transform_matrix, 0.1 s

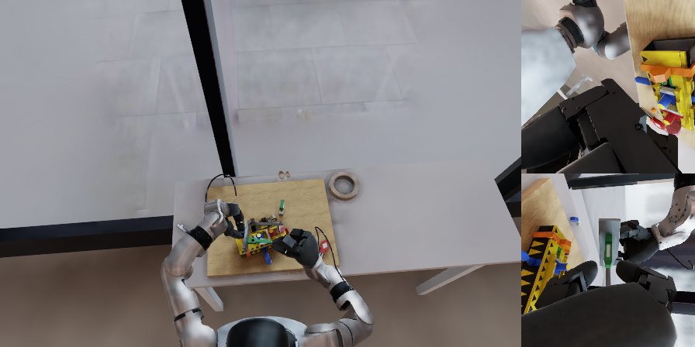R 282 -51 186, 39 91 -18, 12 14 98, 22, tips -11 61 126, -11 91 123, -47 34 57. L 315 54 169, -66 -52 -54, 72 -23 -66, 15, tips 23 67 119, 27 89 124, 51 33 44. Camera -41 -21 1173, 49 0 -87, -3 -100 -2
right matrix: -0.915 0.121 0.386 0.282 0.400 0.141 0.905 -0.051 0.055 0.983 -0.177 0.186; gripper: 0.022; thumb: -0.011 0.061 0.126; index: -0.011 0.091 0.123; middle: -0.047 0.034 0.057
left matrix: -0.214 0.717 -0.664 0.315 0.823 -0.234 -0.518 0.054 -0.527 -0.657 -0.540 0.169; gripper: 0.015; thumb: 0.023 0.067 0.119; index: 0.027 0.089 0.124; middle: 0.051 0.033 0.044

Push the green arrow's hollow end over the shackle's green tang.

right matrix: -0.916 0.118 0.383 0.278 0.397 0.137 0.908 -0.058 0.055 0.984 -0.172 0.188; gripper: 0.028
left matrix: -0.214 0.717 -0.664 0.315 0.823 -0.234 -0.518 0.055 -0.527 -0.657 -0.540 0.168; gripper: 0.000
